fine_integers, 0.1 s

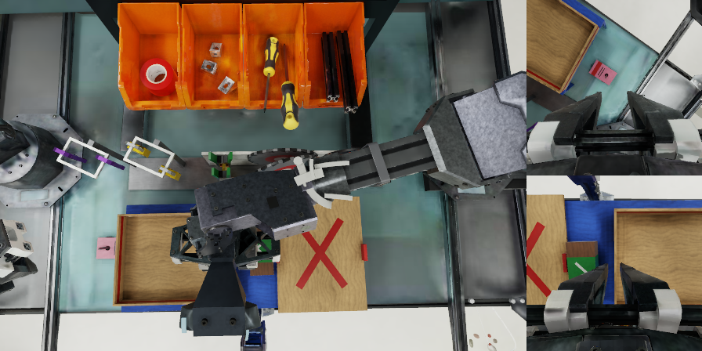R -199 38 164, -34 -1 -94, 0 100 -1, 16. L -211 329 238, -21 -14 -97, -56 83 0, 32. Camera -147 -6 682, 16 -2 -99, -2 -100 2
-19936,3831,16429,15,-27934,88,1634,-21072,32859,23771,8432,-27645,1103,3228

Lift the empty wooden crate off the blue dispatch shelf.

-20019,3828,16067,17,-27937,82,1700,-21138,32827,23768,8435,-27610,1105,3380
